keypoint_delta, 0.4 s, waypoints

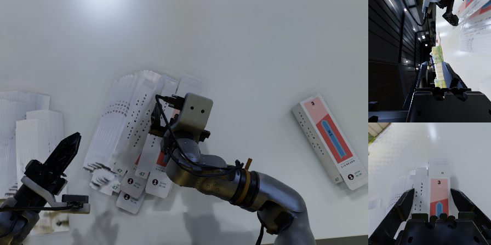R -16 855 240, -10 69 71, 91 36 -22, 74. L -183 740 160, 55 3 84, -16 99 7, 27. Camera 916, 0 97 25, 100 0 0

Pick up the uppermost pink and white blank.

R539464504456508457453473537 L500500500500495500499504501
